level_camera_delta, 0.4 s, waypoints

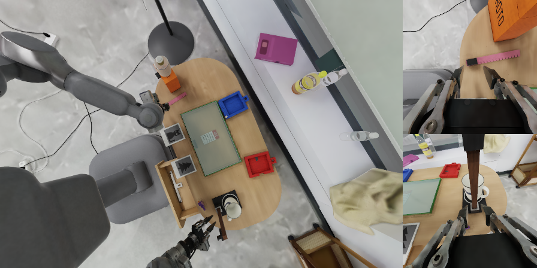R 56 726 -382, 70 66 29, 39 -1 -92, 33. L -219 779 201, -12 93 36, 94 -1 35, 46. Camera 841, 0 100 6, 100 0 0

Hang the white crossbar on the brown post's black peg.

R381534499484455508501 L500500500500500500501
